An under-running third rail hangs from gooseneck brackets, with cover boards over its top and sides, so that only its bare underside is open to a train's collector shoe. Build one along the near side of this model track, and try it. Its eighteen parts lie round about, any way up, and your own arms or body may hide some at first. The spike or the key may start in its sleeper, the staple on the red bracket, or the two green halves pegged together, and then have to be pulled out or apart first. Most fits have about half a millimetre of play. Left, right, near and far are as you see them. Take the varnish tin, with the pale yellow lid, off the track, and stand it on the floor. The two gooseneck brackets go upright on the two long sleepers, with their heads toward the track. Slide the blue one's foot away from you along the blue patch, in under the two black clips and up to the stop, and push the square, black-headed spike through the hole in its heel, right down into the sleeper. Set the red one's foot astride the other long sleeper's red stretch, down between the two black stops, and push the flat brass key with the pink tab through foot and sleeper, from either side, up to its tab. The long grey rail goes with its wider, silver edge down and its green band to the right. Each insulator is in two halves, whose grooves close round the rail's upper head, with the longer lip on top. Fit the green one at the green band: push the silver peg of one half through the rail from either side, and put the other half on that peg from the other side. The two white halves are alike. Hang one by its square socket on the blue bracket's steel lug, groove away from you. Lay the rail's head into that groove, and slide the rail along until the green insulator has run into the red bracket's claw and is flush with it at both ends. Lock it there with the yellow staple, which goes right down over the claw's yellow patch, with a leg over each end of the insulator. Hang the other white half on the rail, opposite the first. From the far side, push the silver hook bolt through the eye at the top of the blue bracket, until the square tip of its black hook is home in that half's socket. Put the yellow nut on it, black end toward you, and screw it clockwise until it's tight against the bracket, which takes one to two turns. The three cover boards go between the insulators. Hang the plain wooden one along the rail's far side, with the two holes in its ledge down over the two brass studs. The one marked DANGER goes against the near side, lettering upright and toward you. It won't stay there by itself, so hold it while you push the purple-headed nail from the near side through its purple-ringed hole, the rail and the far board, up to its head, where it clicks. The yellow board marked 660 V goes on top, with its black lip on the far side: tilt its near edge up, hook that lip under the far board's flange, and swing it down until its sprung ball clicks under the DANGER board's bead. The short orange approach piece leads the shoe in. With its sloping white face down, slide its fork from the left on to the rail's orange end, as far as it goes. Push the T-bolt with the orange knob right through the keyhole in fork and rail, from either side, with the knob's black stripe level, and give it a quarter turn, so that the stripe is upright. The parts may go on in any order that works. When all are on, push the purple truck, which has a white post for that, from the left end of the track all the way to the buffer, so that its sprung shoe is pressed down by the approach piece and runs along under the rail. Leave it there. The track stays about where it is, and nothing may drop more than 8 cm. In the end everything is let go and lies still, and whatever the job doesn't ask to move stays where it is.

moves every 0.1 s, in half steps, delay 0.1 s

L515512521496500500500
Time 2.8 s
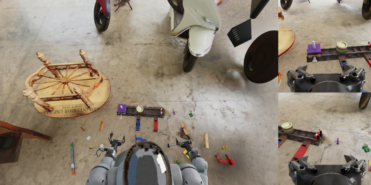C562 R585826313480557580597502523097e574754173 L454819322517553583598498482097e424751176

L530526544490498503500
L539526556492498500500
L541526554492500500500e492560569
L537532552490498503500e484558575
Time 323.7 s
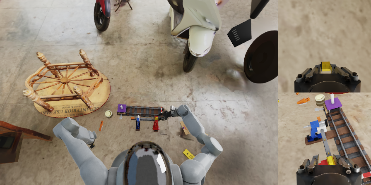C562 R540838356431572505528521594039e614753274 L382872300482598493455499589024e389707302

R497502486488508509500 L554490507503502490490
R493500482487510511500 L563488513505502488490
R493502480485512513500 L575486514507502484490
R497504486488508509500 L553490509505502490490
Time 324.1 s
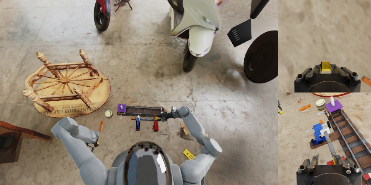C562 R539838352426567503532531589039e614755272 L395870303491600496456499590024e389704302

R497502488488508509500 L550490507503502490490
R493500484487510513500 L563488513505502486490
R495504480485512515500 L575486518507502484490
R499504486488508509500 L551490509505500490490
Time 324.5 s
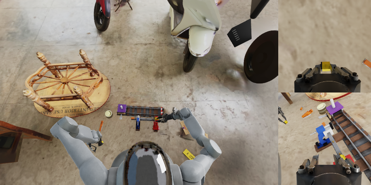C562 R537838350421561502534542584039e613757270 L407868306499600500458500591024e388703301

R497502488488508509500 L551490509505502490490e491500490
R493498486487510513500 L563488513505502486490
R495504480483512513500 L575486514507502484490
R497504486488508509500 L550490507505502490490
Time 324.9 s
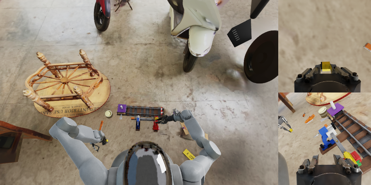C562 R537838347416555502536553577039e612758268 L419866309508600505459499591024e387702301

R495502488490508509500 L550490505503502490490
R493500484487510513500 L563488513505502486490
R495504480483512515500 L575486516507502484490
R497502488488508509500 L550490507503502490490
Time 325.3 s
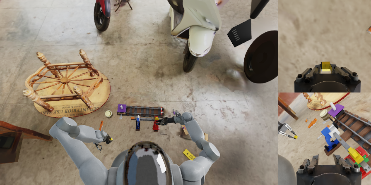C562 R535838344412548503536562570039e612760267 L430864312517598509460499592024e388703301

R497502488488508509500e504498496 L552490505503502490490
R495498486487510513500e506498494 L565488513507502486490
R501510476483510511500 L577486514507504484490
R501508482488508507500 L550492507503502490490
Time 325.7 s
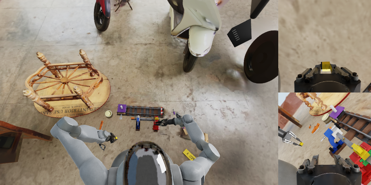C562 R534838341409541504535571561039e611761265 L443862315526596512462499592024e388704301

R497504484488508509500 L551490509505502488490e498512496
R495498486487510513500 L563488511505502486490e498516496
R495502482485512513500 L571486514505502484490
R497504486488508509500 L551490511505502490490
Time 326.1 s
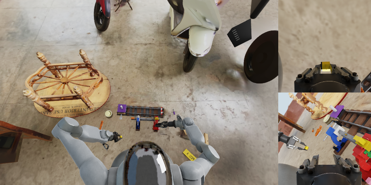C562 R534838338406535507533579552039e611762263 L455860317535592515463499593024e389706302

R495502486489508511500e506496498 L549492509505502490490
R493498486485510513500e506496496 L563488511505502486490
R499512474483510511500 L573486514507502484490
R501506482488508509500 L549490511505502490490
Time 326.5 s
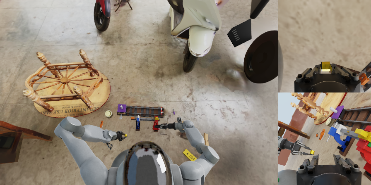C562 R533838336404527510529586542039e611763261 L467858320544588519464498593024e391709303

R497504484488508509500 L549492509503502490490
R493498486487510513500 L561488515507502488490
R493504478485510513500e503500490 L571486516507502486490
R495504486488508509500e508494498 L549492509503502490490
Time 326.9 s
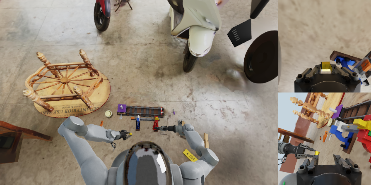C562 R531838333403520515524592532039e610764258 L479856323552583521466497594024e394713305

R499508480488506507500 L549492513505502490490e506520500
R499504480487510511500 L559488515507502488490e510526501
R497506476483510513500 L571486516507502484490
R495502486488508509500 L549490513503502490490
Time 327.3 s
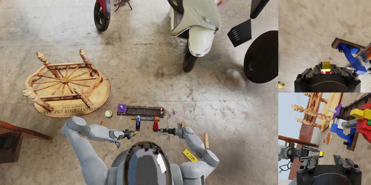C562 R531839329403515519519596521039e610765255 L492853326559577524467496594024e397717306

R495500488488508509500 L547492514504500492490
R493500482487510513500e504498494 L559488517505500488490
R493502478485510515500e504498494 L569486514507502486490
R497510474488504507500 L547492514505502490490
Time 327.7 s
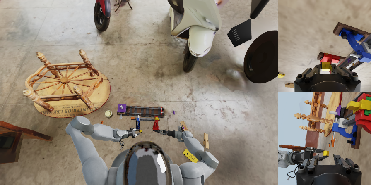C562 R530838327403508525511599512039e610766253 L503851329565571526468495595024e401721308

R501506488494502502500 L541494510504502492490
L537494510504500492490
L534492508504500492490e508520498
Re511488513 L526496507504502494490
